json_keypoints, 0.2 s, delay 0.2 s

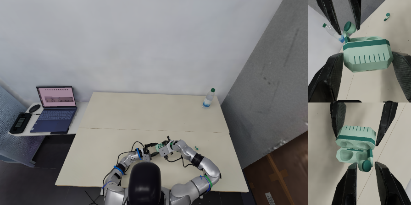R 312 -90 121, 38 46 -80, 68 45 58, 18. L 305 -51 83, 35 -94 -1, -62 -22 -76, 54. Camera -78 -17 1008, 65 -1 -76, 1 -100 2
{"right": {"points": [266.7, -145.3, 217.4, 299.4, -98.4, 110.1, 325.4, -81.0, 132.5]}, "left": {"points": [263.2, 61.1, 84.4, 282.3, -59.5, 55.1, 327.9, -43.2, 110.9]}}

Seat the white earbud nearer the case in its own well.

{"right": {"points": [269.8, -137.9, 214.8, 306.2, -89.1, 110.2, 327.2, -75.3, 128.6]}, "left": {"points": [263.1, 61.1, 83.8, 294.8, -55.0, 70.1, 315.3, -47.6, 95.1]}}
